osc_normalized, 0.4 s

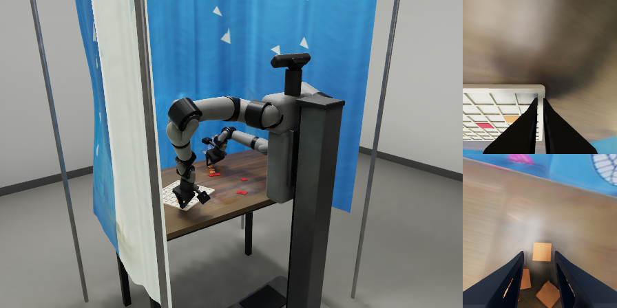R 575 -54 24, 55 7 -83, 15 -99 1, 40. L 275 313 17, 24 9 -97, -35 94 0, 7. Camera -852 983 719, 72 -60 -34, -64 -77 0

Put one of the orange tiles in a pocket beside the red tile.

[0.016, -0.019, -0.013, -0.003, -0.016, -0.032, 0.11, 0.000, 0.000, 0.000, 0.000, 0.000, 0.000, 0.95]
